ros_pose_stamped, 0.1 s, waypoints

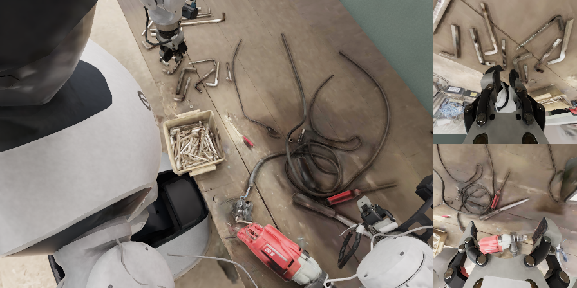R 460 -348 220, 55 14 -82, 26 -97 1, 120. L 258 302 57, -1 0 -100, 58 -81 0, 15. Camera 145 -233 775, 14 30 -94, 91 -42 0
right_pose: {position: {x: 0.4602, y: -0.3478, z: 0.2201}, orientation: {x: -0.946, y: -0.128, z: -0.297, w: 0.035}}
right_gripper: {position: 0.1202}
left_pose: {position: {x: 0.2583, y: 0.3019, z: 0.0568}, orientation: {x: -0.952, y: -0.306, z: 0.006, w: 0.001}}
left_gripper: {position: 0.0152}

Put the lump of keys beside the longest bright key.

left_pose: {position: {x: 0.2557, y: 0.2831, z: 0.0965}, orientation: {x: -0.965, y: -0.261, z: 0.008, w: 0.002}}
left_gripper: {position: 0.0145}
